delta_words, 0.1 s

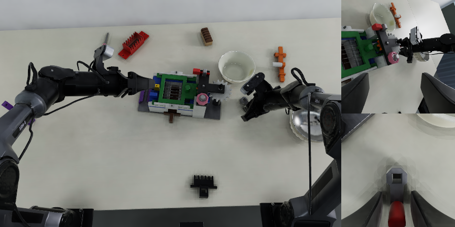R 251 814 379, -27 91 30, 76 1 65, 32. L -84 597 344, 84 48 25, 54 -74 -41, 60. Camera 830, -2 92 40, 100 2 0

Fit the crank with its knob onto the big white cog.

R left 1 up 1 away 2 tipaway 0 close 1 L right 0 close 1
